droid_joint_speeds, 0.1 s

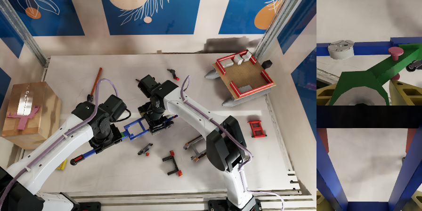R joints 39 124 108 -65 -16 102, 321 23 94, -6 31 -95, -87 -48 -10, 64. L joints -35 88 76 -78 -2 -62, 217 163 150, 2 4 -100, 48 -88 -2, 40. Camera -37 -10 905, 48 -1 -88, -2 -100 0

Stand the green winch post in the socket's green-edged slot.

[-0.01, 0.03, 0.03, -0.03, -0.03, -0.02, 0.75, 0.00, 0.00, 0.18, -0.15, 0.02, 0.00, 0.58]
